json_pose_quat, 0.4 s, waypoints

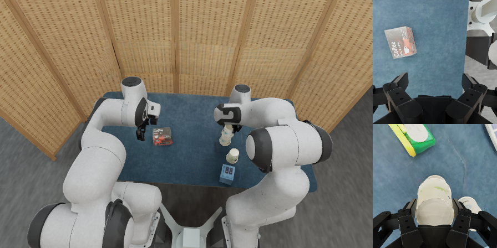R 474 -194 146, -1 0 -100, -61 -79 0, 57. L 322 247 300, -2 1 -100, -100 2 2, 85. Camera -195 23 1152, 56 3 -83, 6 -100 1
{"right": {"position": [0.474, -0.194, 0.146], "rotation": [0.001, 0.947, -0.322, -0.003], "gripper": 0.057}, "left": {"position": [0.322, 0.247, 0.300], "rotation": [0.006, 0.699, -0.715, -0.010], "gripper": 0.085}}

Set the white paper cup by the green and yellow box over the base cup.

{"right": {"position": [0.468, -0.192, 0.148], "rotation": [0.001, 0.946, -0.324, -0.001]}}
